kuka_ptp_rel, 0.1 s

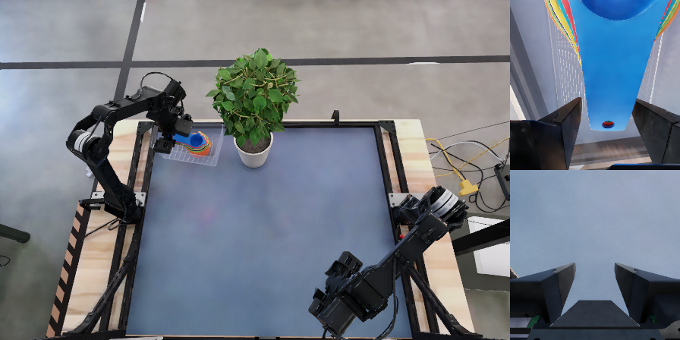R joints 44 110 86 -64 19 -100, -214 -155 107, 22 25 -94, 81 -59 3, 46. L joints 65 101 65 -54 -1 75, 277 335 52, 0 -1 -100, -99 17 0, 45. Camera -292 27 1025, 42 1 -91, 1 -100 -1

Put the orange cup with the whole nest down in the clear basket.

L: PTP_REL {A1 -0.06, A2 -0.64, A3 1.46, A4 -1.87, A5 0.00, A6 -0.08}
L: GRIP(45.5)
